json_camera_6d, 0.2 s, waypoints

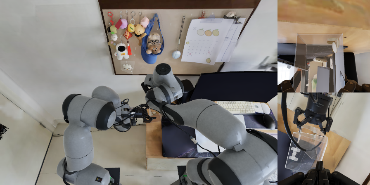R 124 17 1044, 4 35 94, -45 -83 33, 2. L 118 154 1202, 93 5 37, -18 -81 56, 81. Camera 1159, -3 -56 -83
{"right": {"position": [0.124, 0.017, 1.044], "rotation": [-0.891, 0.435, -0.129, -0.452, -0.829, 0.329], "gripper": 0.002}, "left": {"position": [0.118, 0.154, 1.202], "rotation": [-0.326, 0.582, 0.746, -0.175, -0.812, 0.557], "gripper": 0.081}}

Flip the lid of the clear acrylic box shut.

{"right": {"position": [0.130, 0.043, 1.043], "rotation": [-0.890, 0.437, -0.127, -0.454, -0.828, 0.329], "gripper": 0.002}, "left": {"position": [0.115, 0.157, 1.211], "rotation": [-0.337, 0.587, 0.736, -0.181, -0.808, 0.561], "gripper": 0.042}}
